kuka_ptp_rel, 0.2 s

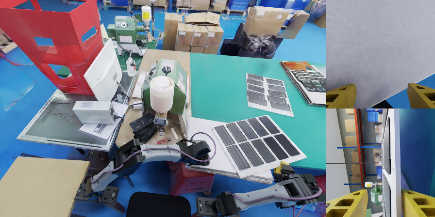R joints -78 135 51 77 -73 83, 239 -683 62, 100 -9 -3, -4 -2 -100, 34. L joints -69 131 104 -27 -1 -65, 210 -227 73, 22 -54 -81, -13 -84 52, 53. Camera -127 -16 888, 65 4 -76, 10 -99 3

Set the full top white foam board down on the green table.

R: PTP_REL {A1 0.02, A2 0.15, A3 0.08, A4 0.23, A5 -0.04, A6 0.16}
R: GRIP(33.8)
L: GRIP(53.7)
